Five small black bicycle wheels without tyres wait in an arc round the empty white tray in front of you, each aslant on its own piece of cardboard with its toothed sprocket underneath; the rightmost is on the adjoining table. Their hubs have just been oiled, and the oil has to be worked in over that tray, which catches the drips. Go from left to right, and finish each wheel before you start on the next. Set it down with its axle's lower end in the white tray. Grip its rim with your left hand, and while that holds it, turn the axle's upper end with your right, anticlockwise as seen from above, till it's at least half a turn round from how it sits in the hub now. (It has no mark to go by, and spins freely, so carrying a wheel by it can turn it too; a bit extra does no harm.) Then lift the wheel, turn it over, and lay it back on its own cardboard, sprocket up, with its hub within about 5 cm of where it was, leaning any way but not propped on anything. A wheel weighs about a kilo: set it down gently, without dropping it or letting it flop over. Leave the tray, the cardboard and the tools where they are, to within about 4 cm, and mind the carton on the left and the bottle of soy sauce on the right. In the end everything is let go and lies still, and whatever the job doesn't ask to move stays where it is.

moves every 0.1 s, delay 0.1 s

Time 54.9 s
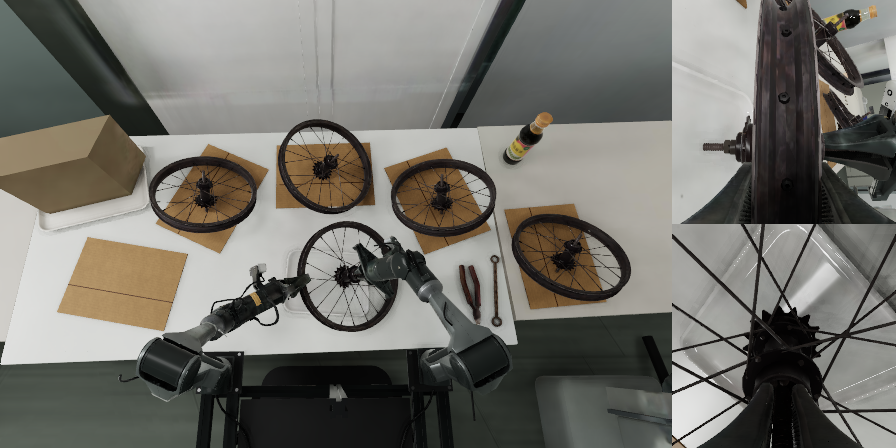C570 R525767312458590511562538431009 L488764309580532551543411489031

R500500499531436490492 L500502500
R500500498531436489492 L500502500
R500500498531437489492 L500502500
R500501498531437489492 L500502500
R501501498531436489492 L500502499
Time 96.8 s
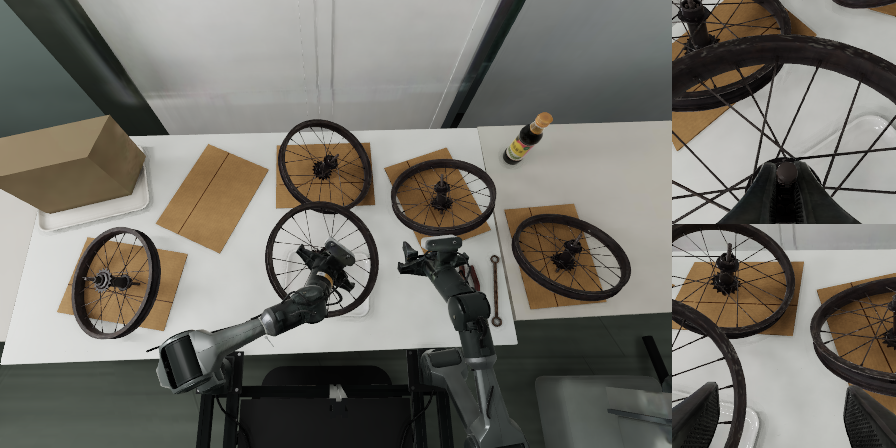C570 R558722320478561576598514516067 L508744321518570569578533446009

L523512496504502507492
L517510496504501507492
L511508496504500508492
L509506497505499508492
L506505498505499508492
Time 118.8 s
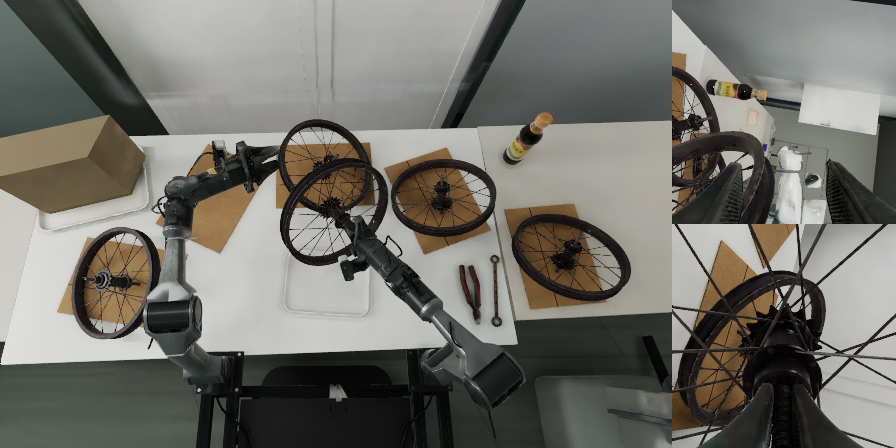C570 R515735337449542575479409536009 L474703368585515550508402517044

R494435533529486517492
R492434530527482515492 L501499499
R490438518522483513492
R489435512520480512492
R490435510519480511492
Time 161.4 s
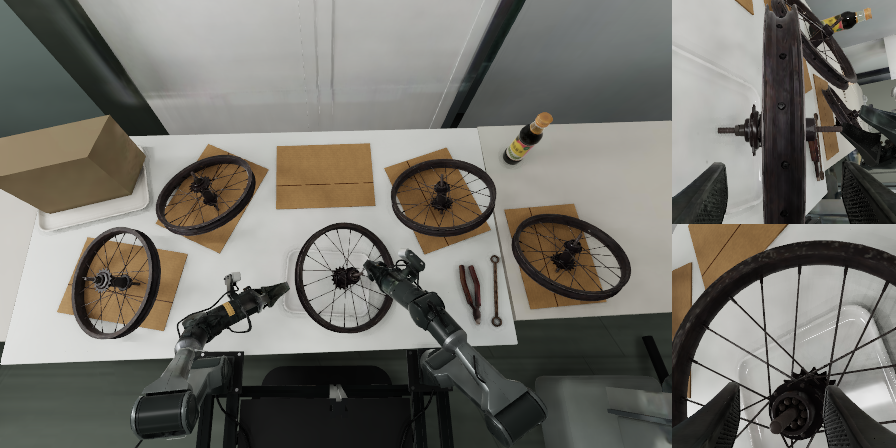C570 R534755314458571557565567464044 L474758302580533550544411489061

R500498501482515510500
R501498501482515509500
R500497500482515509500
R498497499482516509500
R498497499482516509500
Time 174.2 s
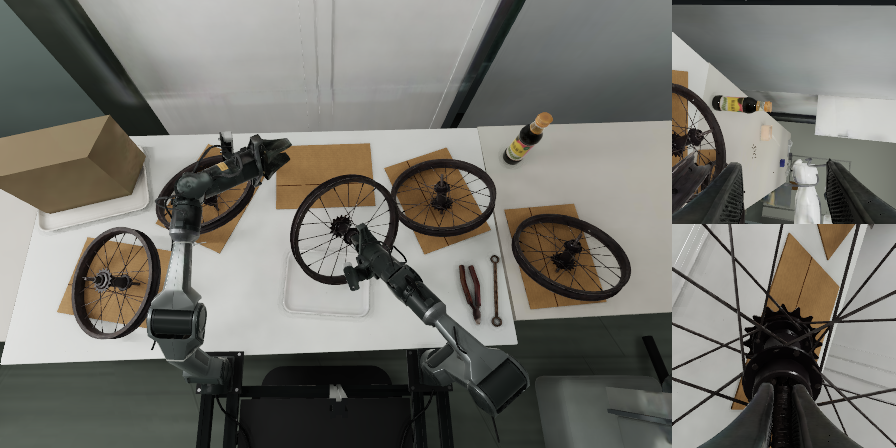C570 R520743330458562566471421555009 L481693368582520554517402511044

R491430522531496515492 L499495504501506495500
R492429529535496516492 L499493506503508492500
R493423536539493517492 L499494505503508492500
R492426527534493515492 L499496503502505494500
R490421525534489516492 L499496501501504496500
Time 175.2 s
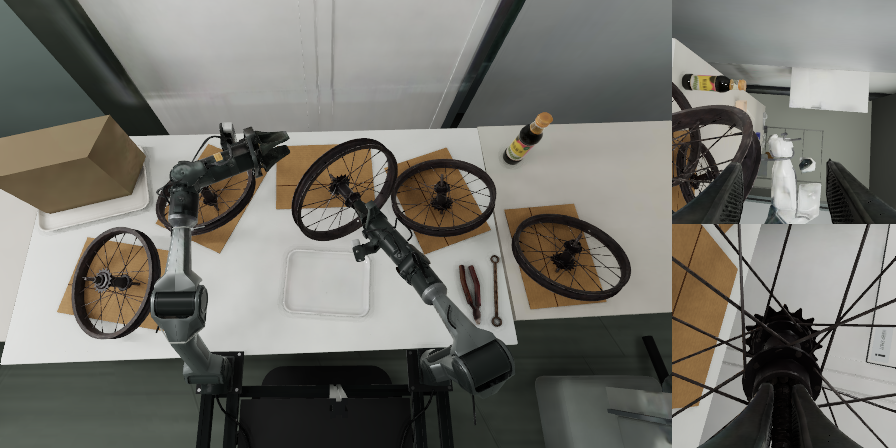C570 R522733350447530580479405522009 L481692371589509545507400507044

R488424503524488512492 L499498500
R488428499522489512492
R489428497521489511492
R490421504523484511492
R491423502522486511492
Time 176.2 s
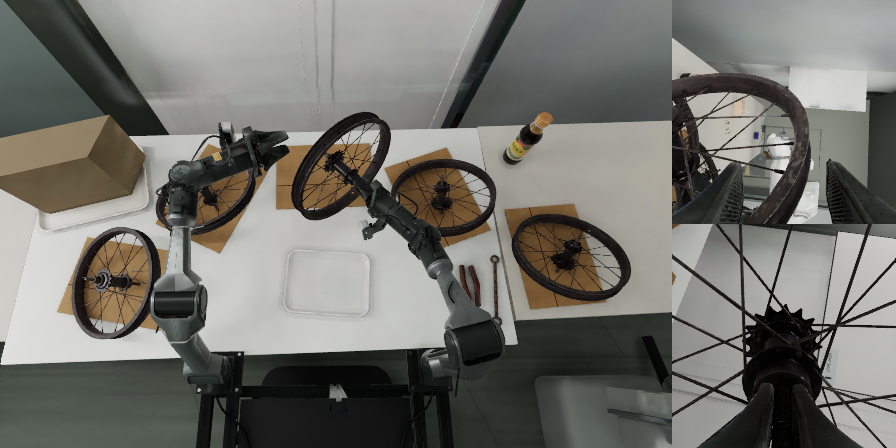C570 R521722361433514573483402503009 L481691371589509545506400506044

R492429491516485508492
R493428490516483507492
R493428489516483507492
R494433488514485507492
R494435485513487507492
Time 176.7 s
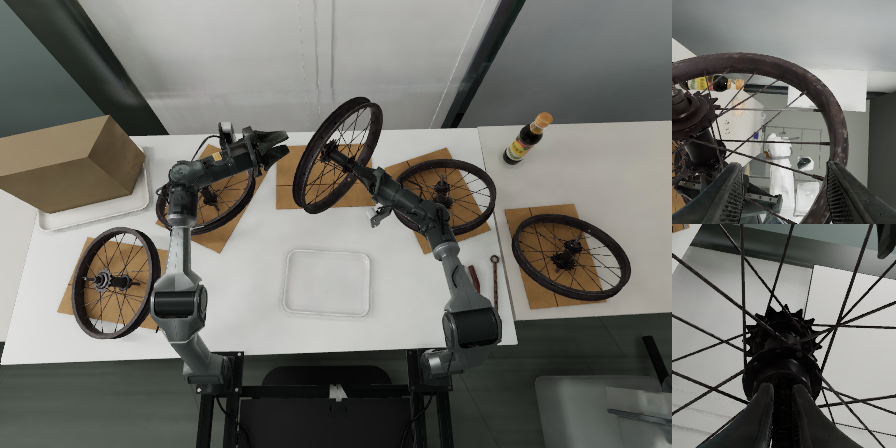C570 R520714365422509562484402494009 L481691371589509545506400506044

R494437484512488507492
R494438484511489507492
R495440484511490507492
R497441484510491507492
R499445485510494507492
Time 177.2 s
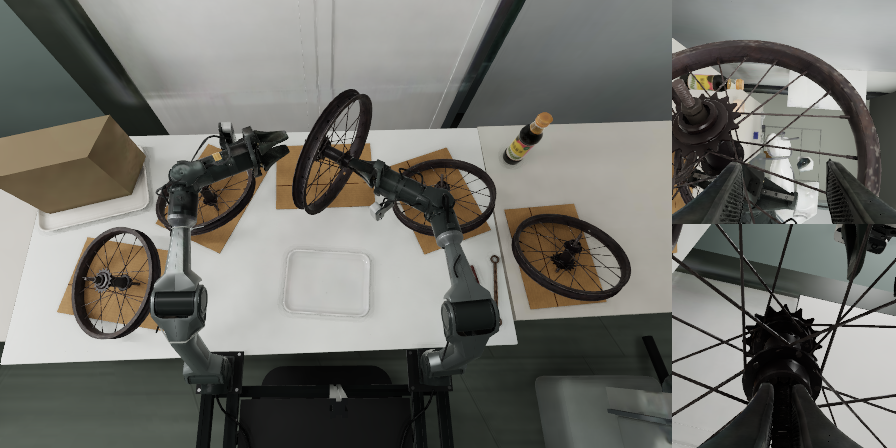C570 R517708365414508551484402488009 L481691371589509545506400507044

R499445485509494507492
R498445485509494507492
R499446485509495508492
R500448485509497509492
R501450486509498509492
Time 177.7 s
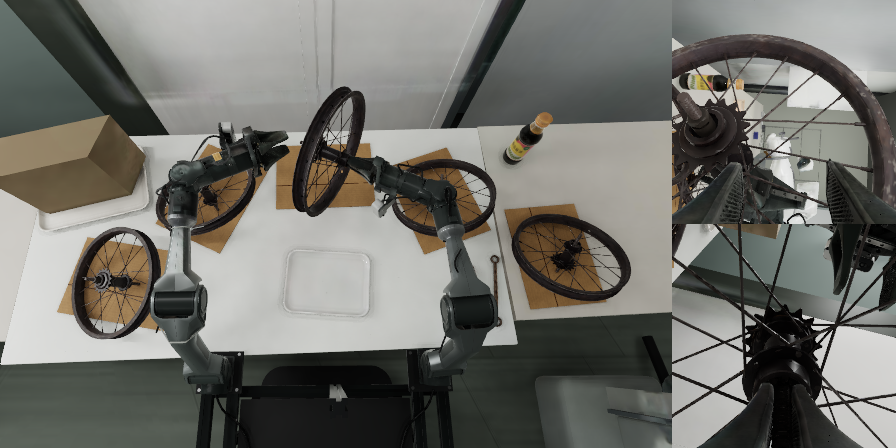C570 R516706364411509545484402486009 L481691371589509545506400507044

R502451487508499509492
R503451488508500509492
R503452488508500509492
R503456488508500508492
R502463490506500507492
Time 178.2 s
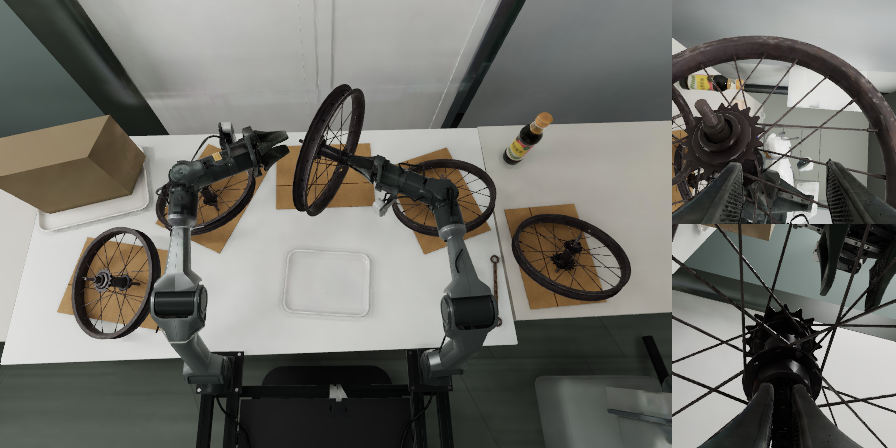C570 R516701363410506544486402484009 L481691371589509545506400507044

R500475493504500506492
R500490497501500503492
R500502502
R500509505
R500509505
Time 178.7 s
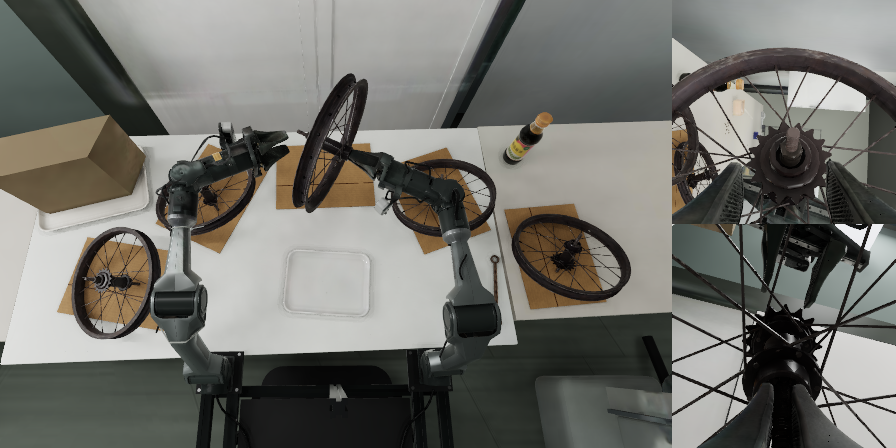C570 R516691360410497543493403478009 L481691371589509545506400507044

R500509505
R500508505
R500506504
R500504502
hold
hold
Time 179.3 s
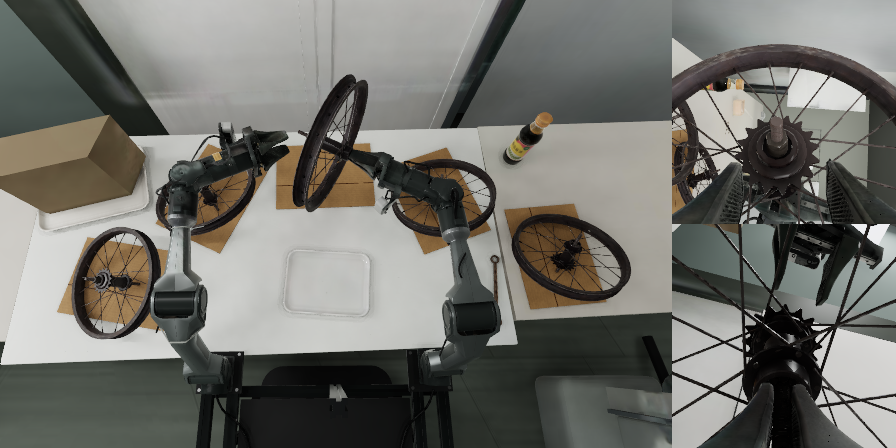C570 R517693362410498544491403479009 L481691371589509545506400507044

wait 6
L509503503
L518505507499499499500
L524505509
L525504510
L520502510
L516501509
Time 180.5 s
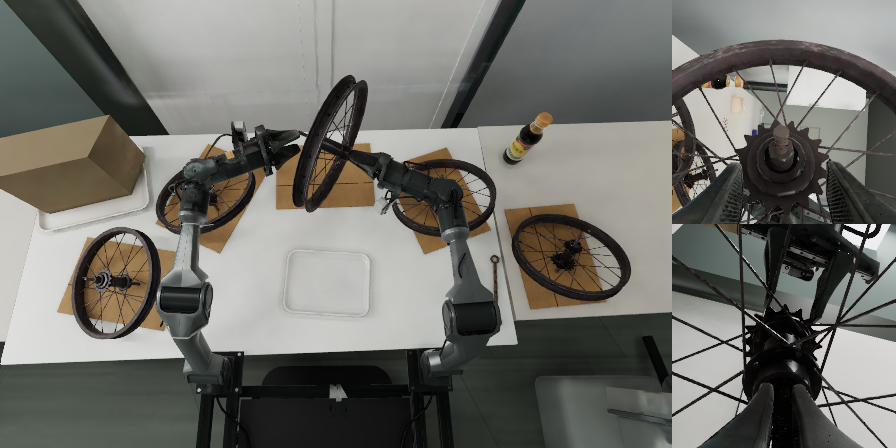C570 R516694362410499544491403479009 L488693373589508544505400508044

L512502508
L510502507
L509502506
L509502506500498500500
L509502506
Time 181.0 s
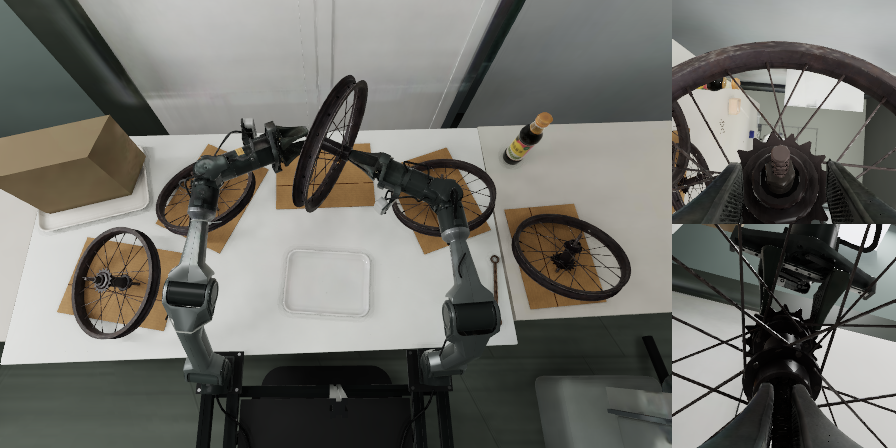C570 R516694362410499544491403479009 L492693375589507544504400508044

L509502506
L506501504500498501460
L504500503501498501460
L502501502501498501472
L501500502501498501485
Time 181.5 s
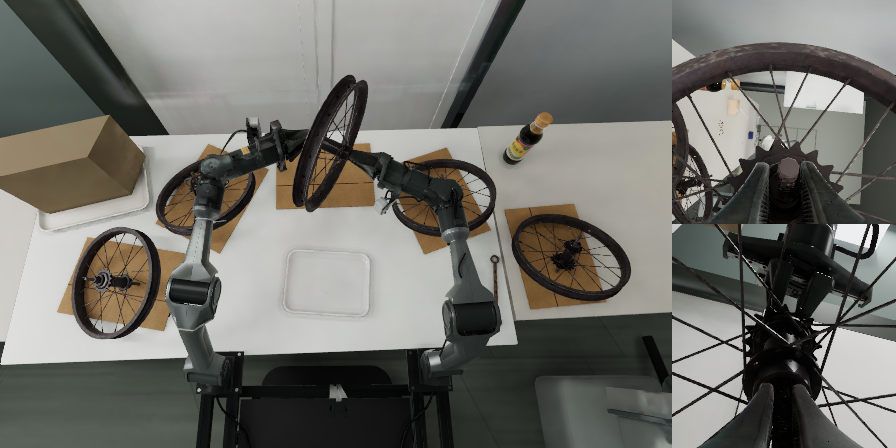C570 R517693362410499544491403479009 L495694376589507544504400509016

L501500502501498501484
L501500502501498501484
L501500502
L501500502
hold
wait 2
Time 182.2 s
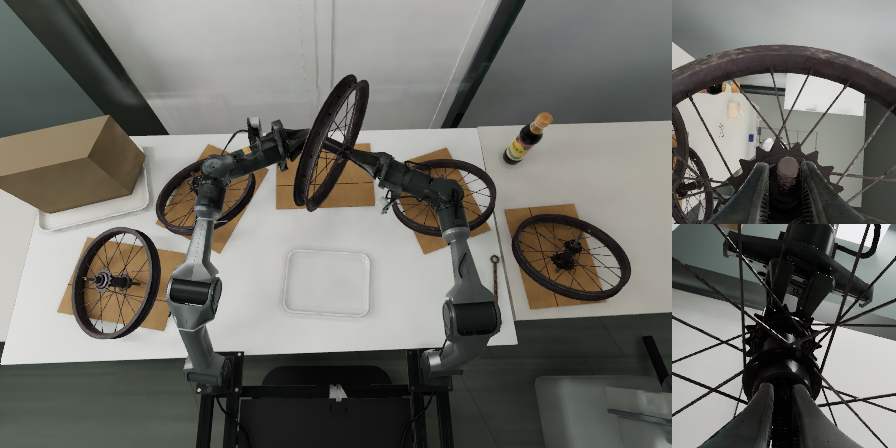C570 R517693362411499545491403479009 L495694377589508545504400508016

hold
R499504501499500500540 L498491498502500499490
R500508502498500499540 L498482495503500497490
R509510498498500498540 L498469491505500496490
R517517495497500497526 L499455488506500494490
R528522490495500497512 L498449487506500493490
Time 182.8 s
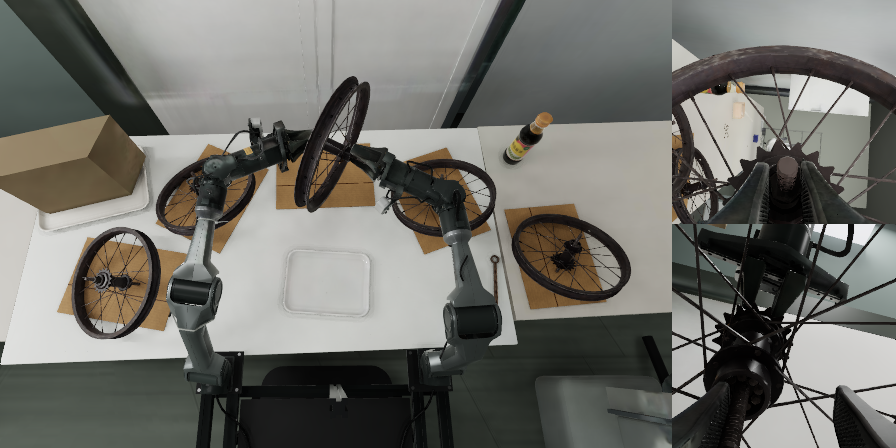C570 R518688360411494545495403477059 L496695376589509545506401508016

R536528487493502498500 L494446489505500492490
R531533494492503497500 L488451494504498491490
R522538501488506501500 L486458498503497491490
R515542507483509505500 L486462498503497491490
R512544509479512508500 L487469500504496495490
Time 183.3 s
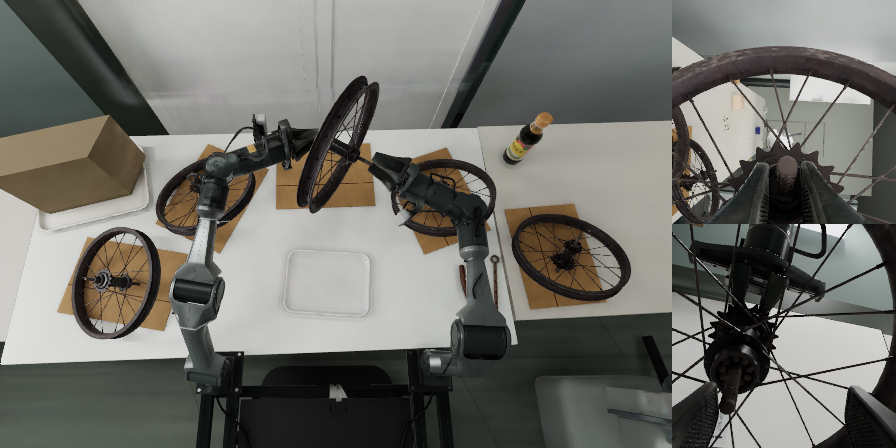C570 R527683351412487546503403478068 L499690374590509542508400505016

R511545512478514509500 L488475501506495498490
R511555518474515508500 L493479500508495501490
R510565522472515507500 L499478496511496503490
R510569522471515506500 L503478495512497505490
R510570520471515505500 L506480495513498506490
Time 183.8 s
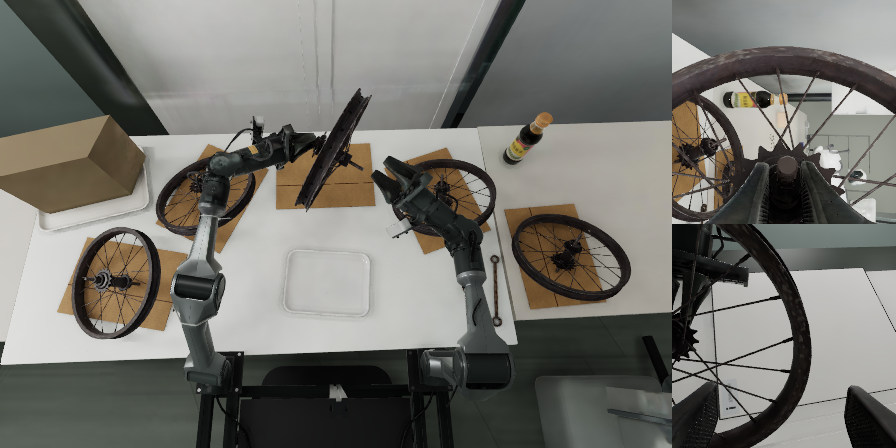C570 R531680347425475561525404491068 L495704380584525548528404501016

R510570517470514505500 L509482496514498507490
R509570515470514504500 L509483498514497508490
R509570513470514504500 L508483502515496508490
R508571512470513503500 L507482504515496508490
R509571510470513503500 L506482508516496507490
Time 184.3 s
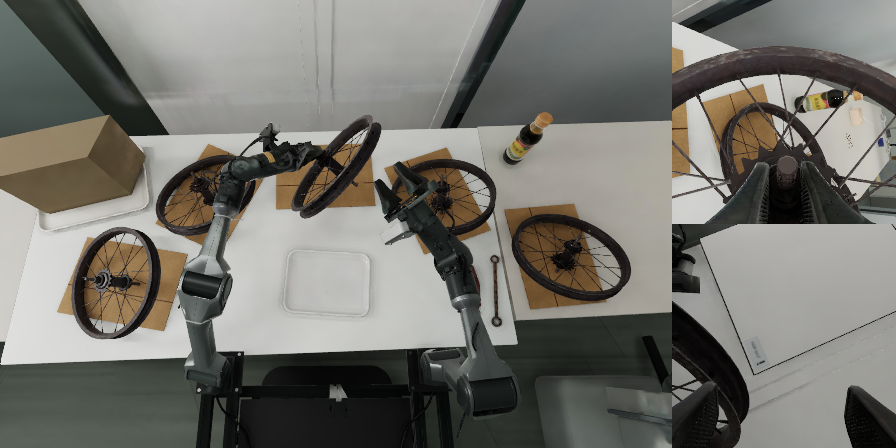C570 R534684346442478578545411509068 L498722382575545549556418490016

R509570509470513502500 L506481510517495507490
R506567512475509497500 L504466507514495500490
R507566511476508497500 L503465511515494500490
R507566508475509497500 L503466514517495501490
R506564509477508495500 L502458513516495498490
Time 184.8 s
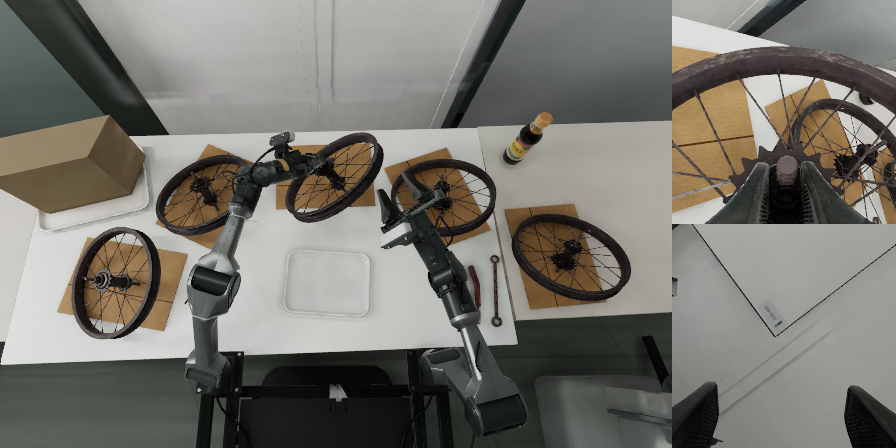C570 R538688343454486588562424520068 L499738385563557552574435482016

R507563508477508495500 L501462519517494499490
R508563507476508496500 L502466524518494501490
R508562507477507495500 L501461525519494500490
R508562505477507495500 L500460530521494500490
R510563504476508495500 L499457534522494499490
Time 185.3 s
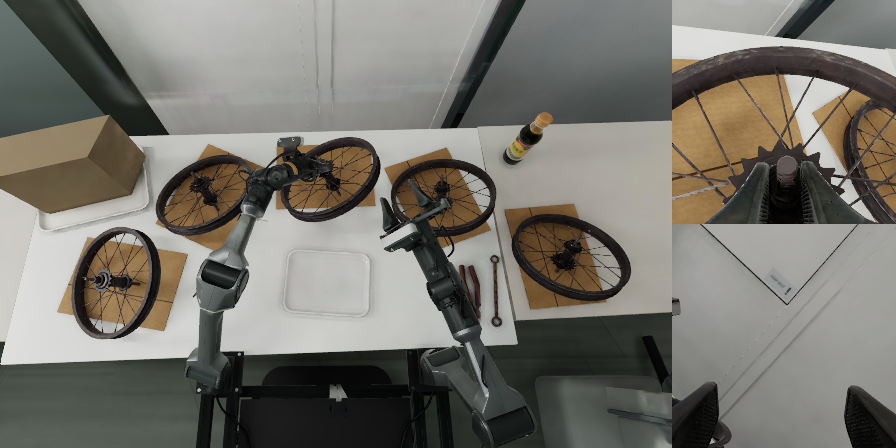C570 R541691340462497593573438528068 L499752391553564556584451476016

R509561505478507494500 L500448532522494496490
R511562503477508495500 L500441530521494494490
R513562501475508497500 L500437528521494493490
R511559504479507493500 L501429522519495491490
R507554508484504489500 L501424517518495489490
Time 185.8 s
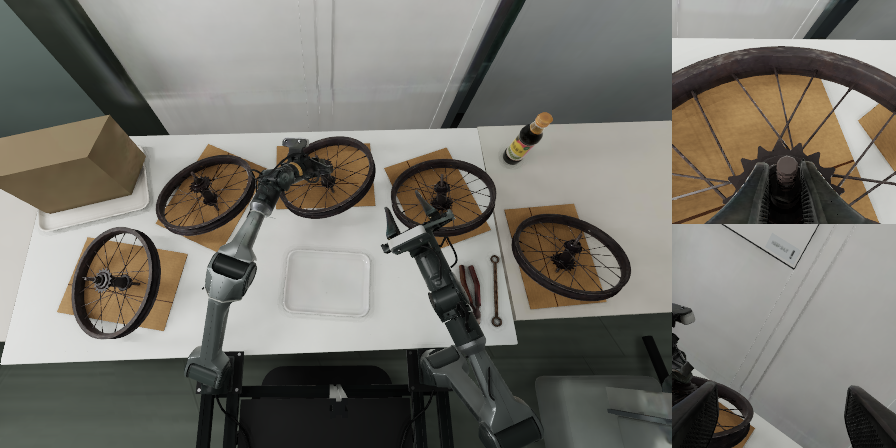C570 R544695336468508594583454532068 L498763398546565560588463472016

R504549512488502485500 L502420513517495488490
R503547513490502484500 L503419511517495488490
R503547513490501483500 L503419511516495487490
R504547513490502483500 L502420511516495487490
R503541512492501484500 L502425509514496488490
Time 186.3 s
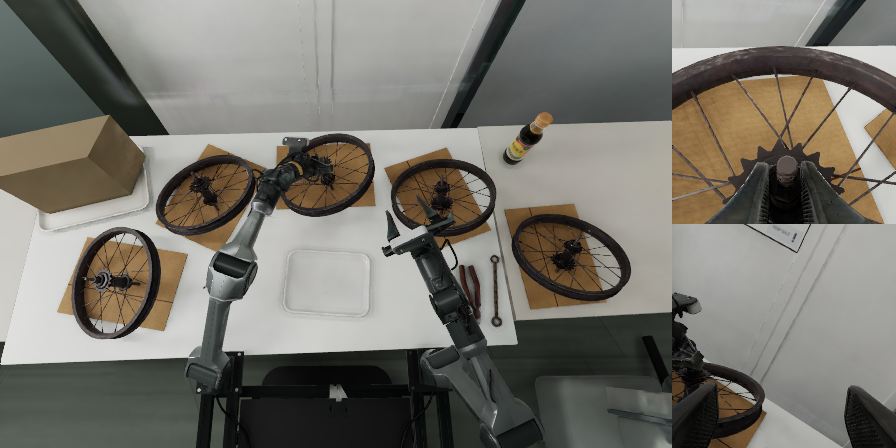C570 R545699335470514594585459533068 L497762400546563563589464471016

R507533503489503493500 L502436505512497490490
R511525495487506502500 L501452502508498493490
R514518487485508508500 L500474501505499497490
R515514484485509513500 L499497501
R514510482485509515500 L499516501497500502490
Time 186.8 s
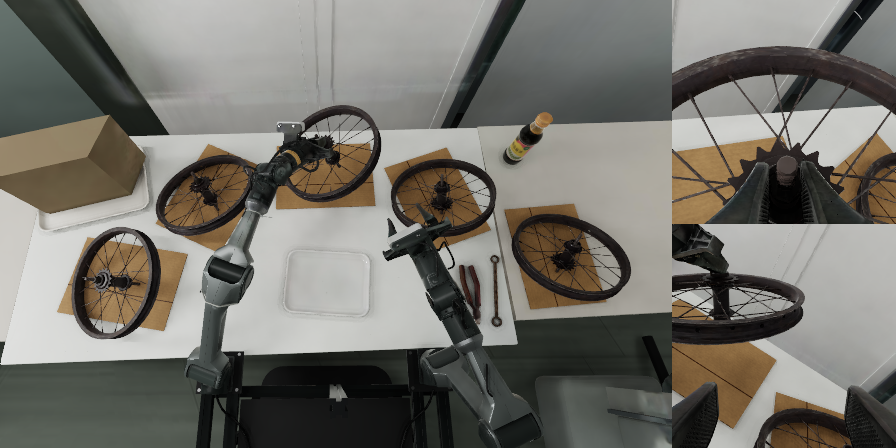C570 R548713335477534591586463536068 L499739403549547573586459468016

R514508482486510515500 L500524501495501503490
R514507482486510515500 L500521501496501502490
R515506483487510515500 L500514500497500502490
R511501488492507511500 L499504500
R508500489493506510500 L499496500
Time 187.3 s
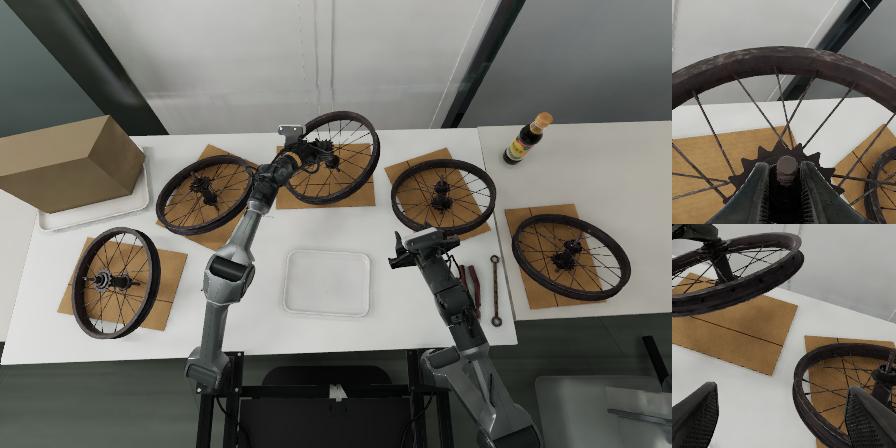C570 R554720328480551584595490529068 L499745403549552571586459470016

R508499490494505508500 L500492500
R508499490494505508500 L500492500
R506496493497504506500 L500493500
R505496494498503504500 L500493500
R506495495498503504500 L500493500
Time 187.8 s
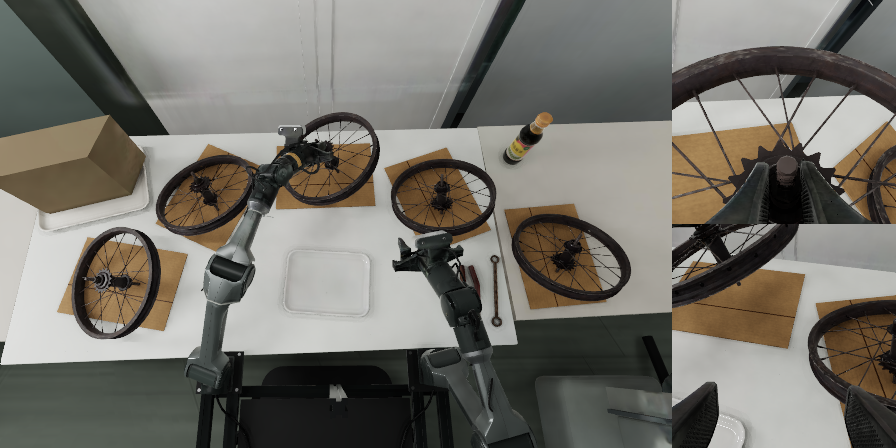C570 R556723324479559578597505522068 L498746403548552570587460471016

R507496494497504505500 L500494500
R506496494498503505500 L500496500
R505495495499503504500 L500498501
R505495495499502503500
R504495497
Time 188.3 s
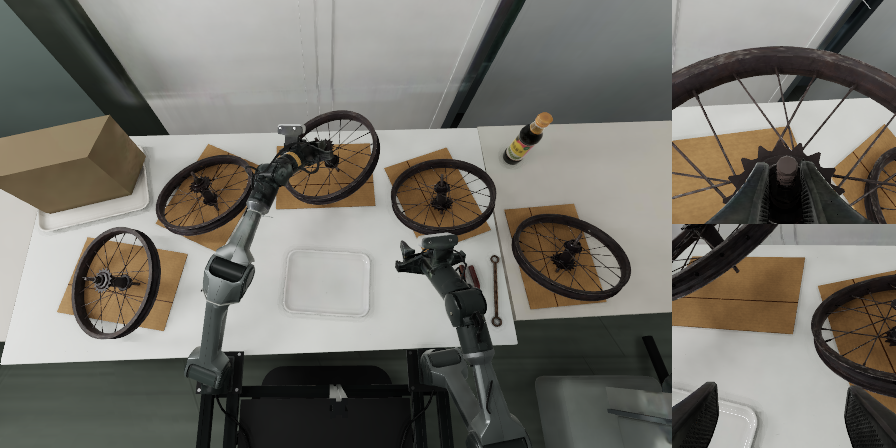C570 R557724322478563575598514517068 L498744403548551571587460470016

R503493498
R503492500 L500502500
R503491500503500499500 L500502500
R503491500503500498500 L500502500
R503491501503500498500 L500503500
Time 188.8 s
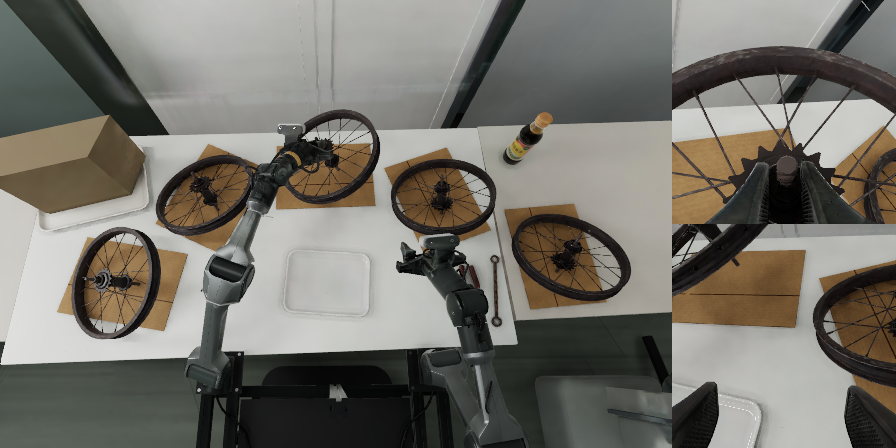C570 R557725321478564574597516516068 L498743403548551571586460470016

R503493501503500498500 L500502500
R503496500 L500502500
R503498500 L500502500
R502499501 L500503500
L500502500
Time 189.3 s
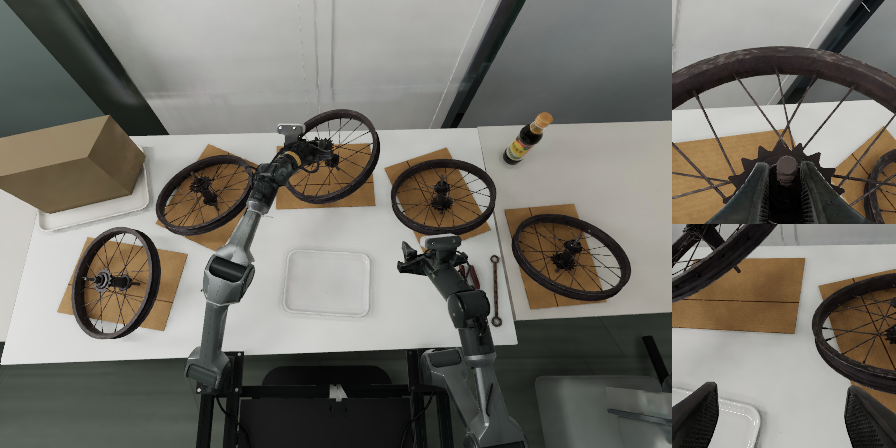C570 R558723321478562575598515516068 L498743403548551571586460470016

hold
hold
hold
L500512501
L499523501
L499535502501500500490
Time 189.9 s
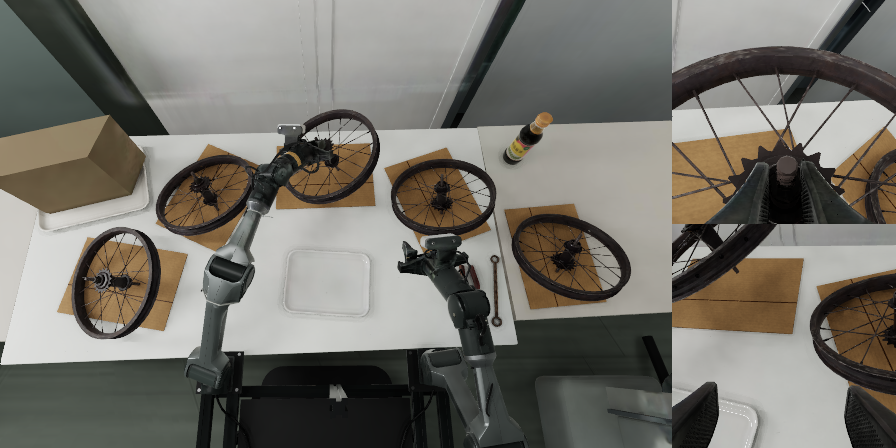C570 R558723321478562575598514516068 L498745403548550572587460470016

L500539501
L501527501
L501522501
L502519501500500500490
L502516500
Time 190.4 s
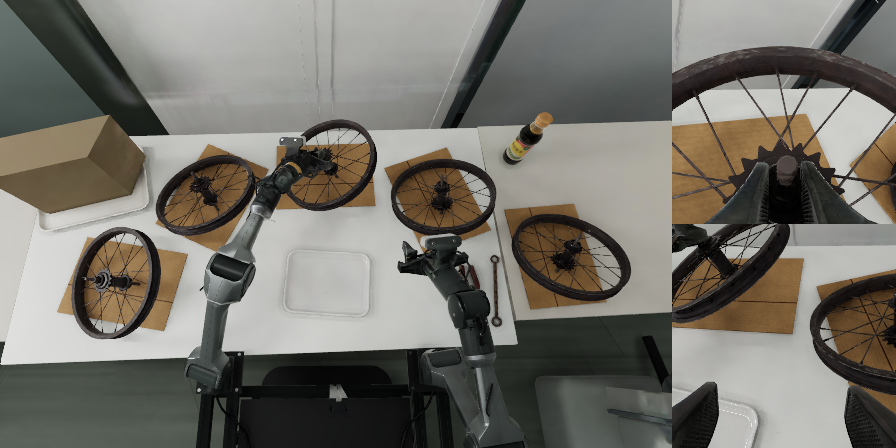C570 R558723321478562575598514516068 L498758403548550572587461470016

L503517499
L503518497
L504518497
L504514496
L504513495497502501490
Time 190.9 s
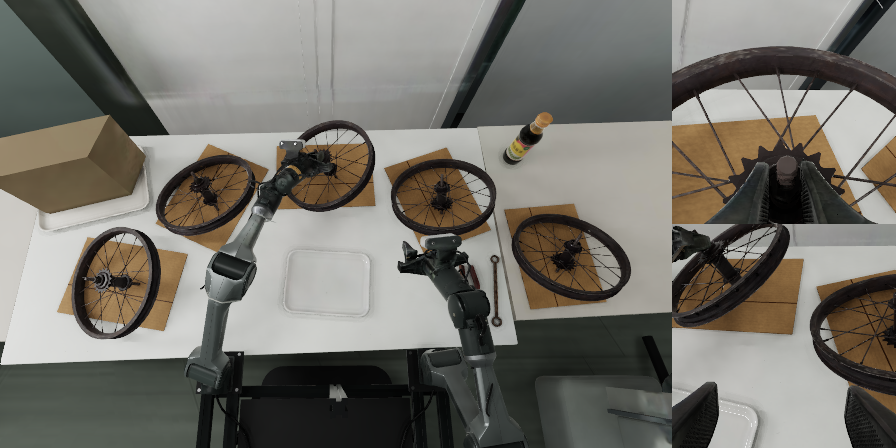C570 R558723321478562575598514516068 L497762404546548574587461471016

L505512494497503501490
L505513494497503501490
L505515493496504501490
L505514494496503501490
L505512494496503501490
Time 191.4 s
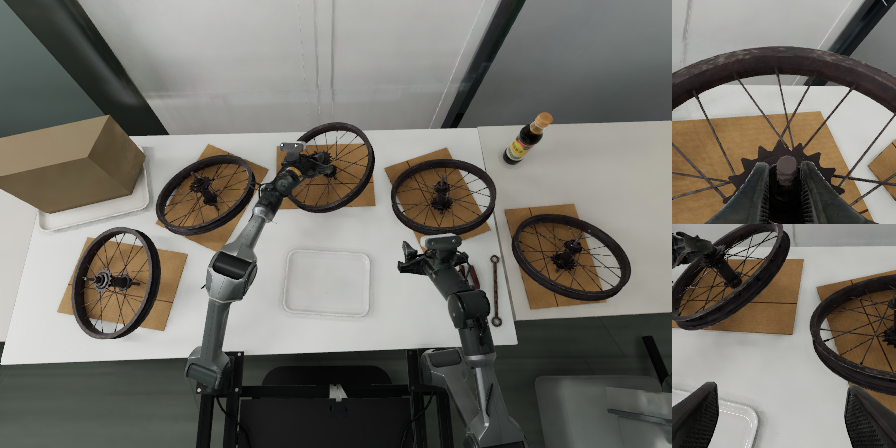C570 R558723321478562575598514516068 L497765404546549574588462471016

L505510494496503500490
L505509494497504501490
L505509494497504501490
L505509493497504501490
L505509494497504501490
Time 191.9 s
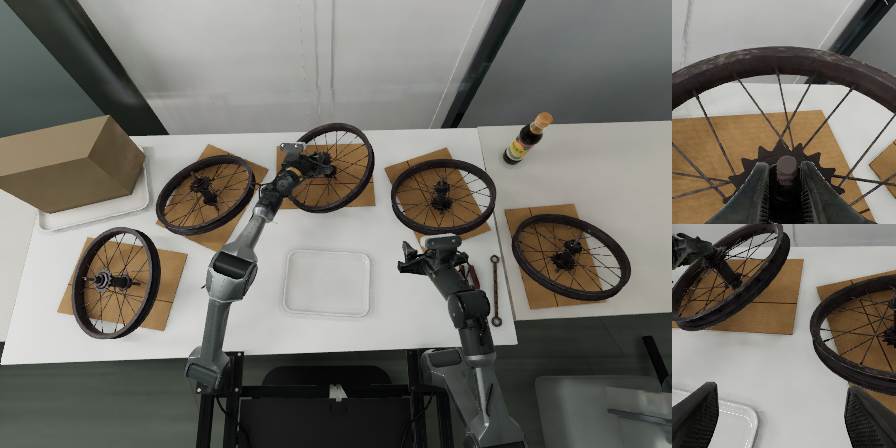C570 R558723321478562575598514516068 L497765404546549574588462471016

L504508494497503501490
L504508494497503500490
L503508495497502500490
L503507496497502500490
L502507496
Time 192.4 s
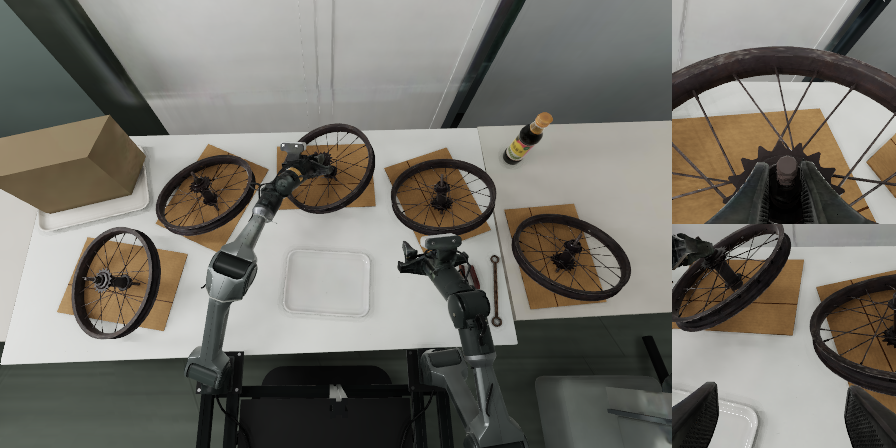C570 R558723321478562575598514516068 L497765404547549573587462470016

L502507497
L501506498
L501505498
L501505498
L501505498
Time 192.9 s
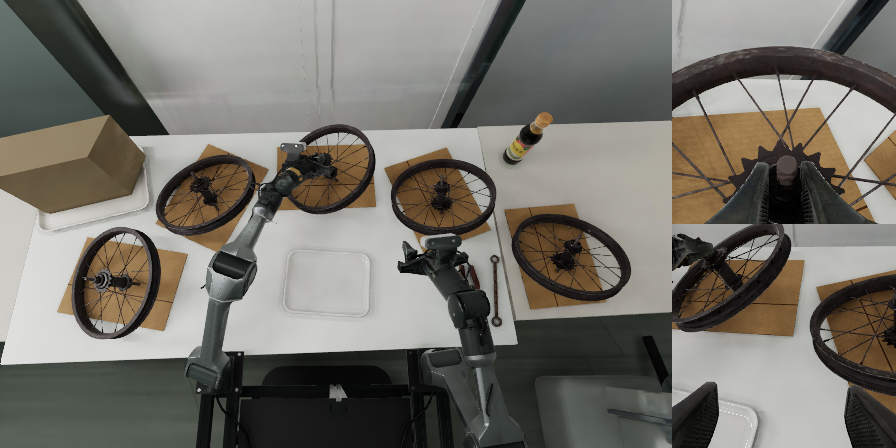C570 R558723321478562576598514516068 L497765404548550572587461470016

L501505498
L501504498
L501504498
L501504498
L501504499
L501504499
L501503499
L501503499
L501503499
L501503499
L501503499
L501502499
L501502499
L501502499
L501502499
L500502499
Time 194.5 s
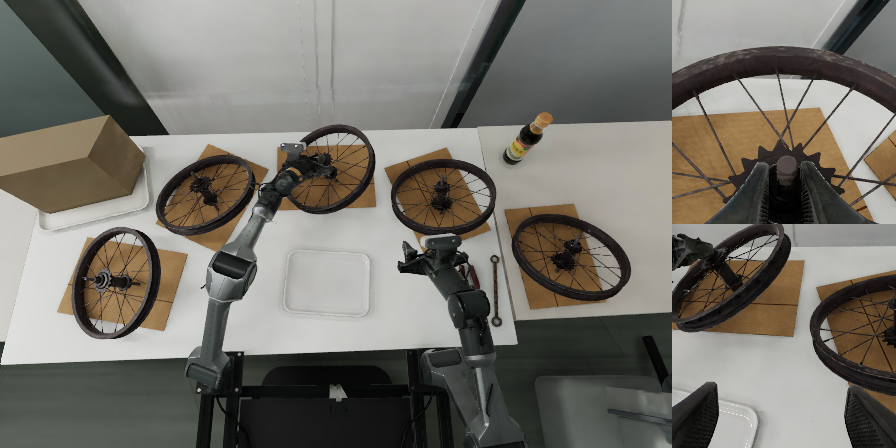C570 R558723321478562576598514516068 L497765404548550572587460470016

L500502499
L501502499
L501502499
L500502499500500501529
L500502499500500501529
L500502500500500500521
L495511503
L494511503
L494511503
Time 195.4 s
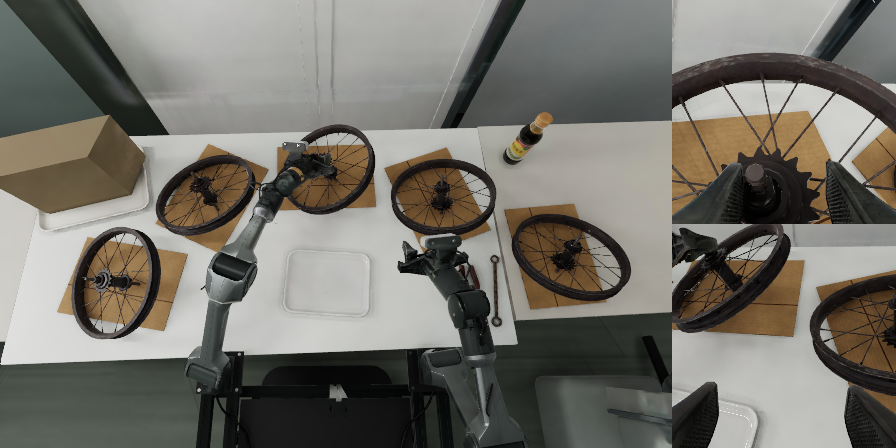C570 R558723321478562576598514516068 L499762403549549572586460468044

L495510503
L491506494
L485500487498499501500
L484495475498495502500
L486487467498492501500
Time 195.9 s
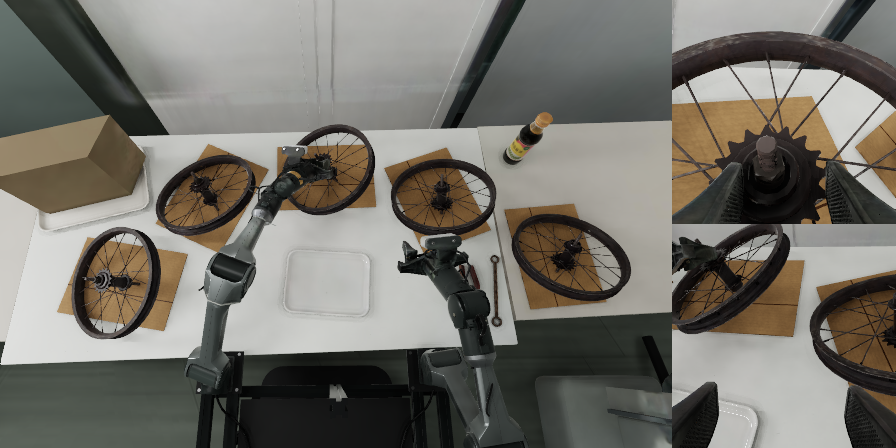C570 R558723321478562576598514516068 L499765400549551571586460469044

L490485468499491500500
L499488464500491498518
L504492461501490498518
L506494459501489498508
L503495472501492498500
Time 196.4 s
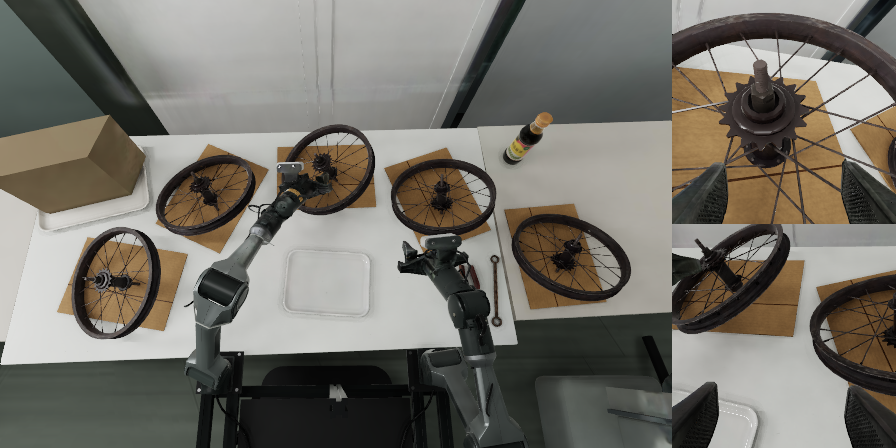C570 R558723321478562576598514516068 L496761384540553575589459481061

L499495472502493497500
L496495467503493495500
L495495461504492494500
L499494471504495495500
R502502505498501499500 L497494471503498494500
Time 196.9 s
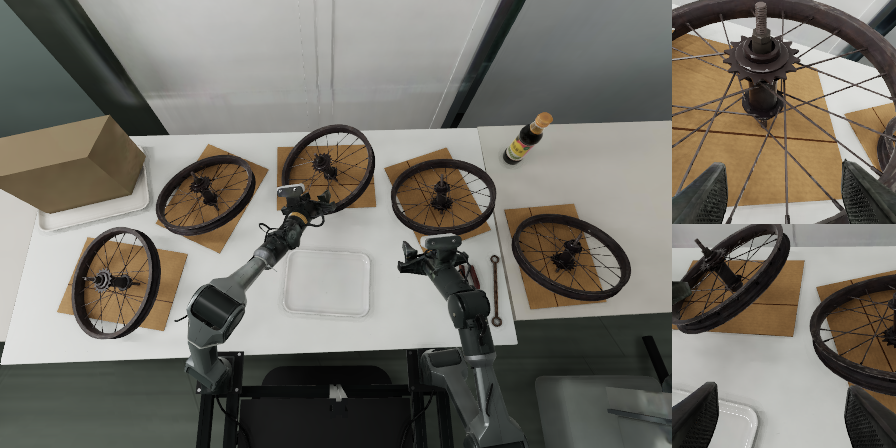C570 R558723321478562576598514516068 L497761369534551579589456490061

R504504511497501498500 L493495467503499493500
R506505514497502497500 L491497463503499491500
R511511522494502495500 L491498461502501490500
R515513529492503494500 L490499460501504489500
R516513531492503494500 L489499463501504489500
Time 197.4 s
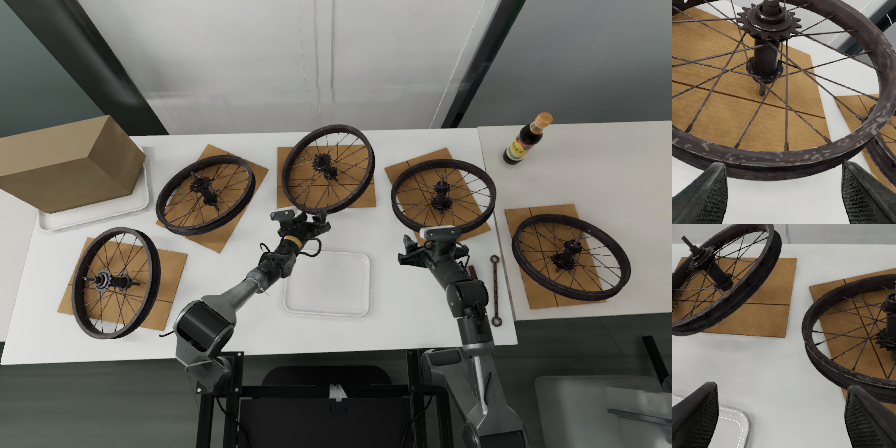C570 R559723325481564574598512515068 L494762356536548580586449492061

R517515532492503493477 L488499465500505489500
R519518533491503492477 L487499466499506489500
R519517532491502492489 L486499467498507489500
R521518532490502492500 L485498468497507489500
R522519531490502492500 L485497467497508489500
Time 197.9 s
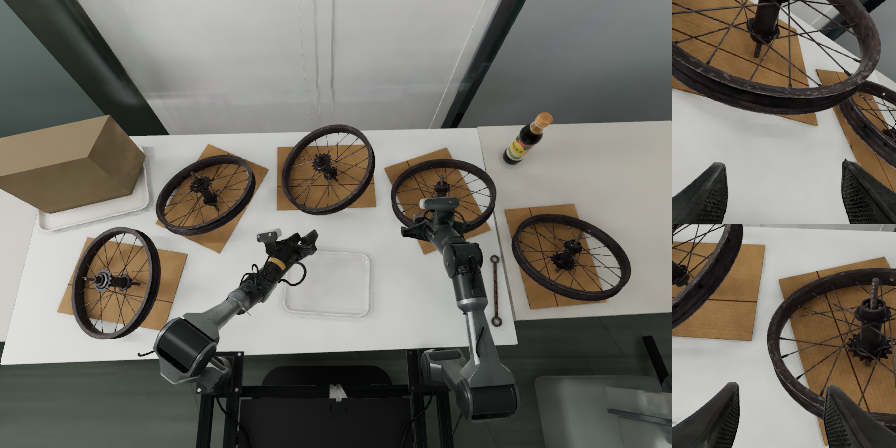C570 R566730342491574567600504509045 L487764339548545575576436489061

R521519529490502492500 L486496468497508489500
R522520529490502492500 L487495467496509489500
R523521530490502492500 L487494465496509489500
R523520528491502493500 L488494465496509489500
R523521527491502493500 L489494463495509490500
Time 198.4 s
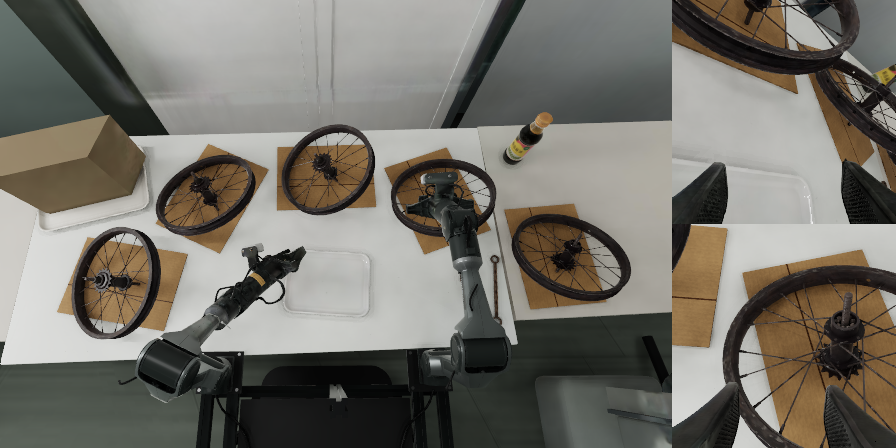C570 R573737357501581559600494506045 L480763326561541568565425487061

R524522527491502493500 L489494461494510489500
R524521526491501493500 L490494461494510490500
R522520522491501494500 L493495463494509491500
R519517517492501494500 L495496467494508492500
R516514513493501495500 L496496472495507493500
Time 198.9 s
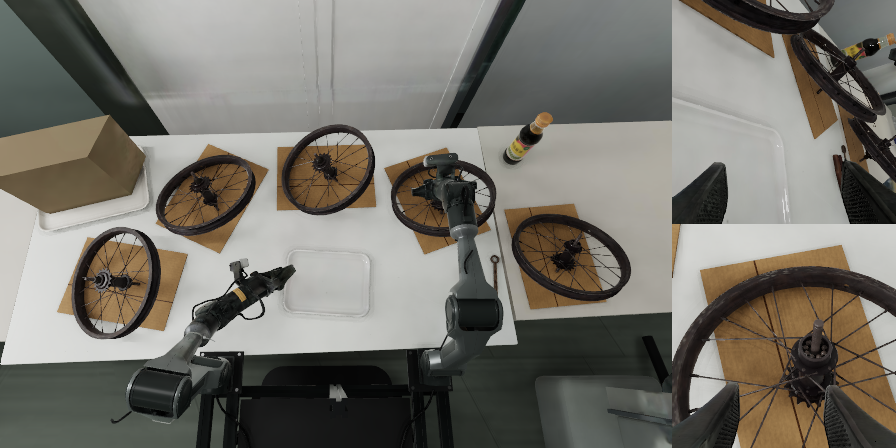C570 R580744370509585552599486505045 L475760313572536559553416487061

R514512509494501496500 L498497476496506495500
R512510506495501497500 L499498479497505496500
R510507502496501498500 L500499485497504497500
R509506500496501498500 L500499487497503497500
R509506500496501498500 L500499488498503497500
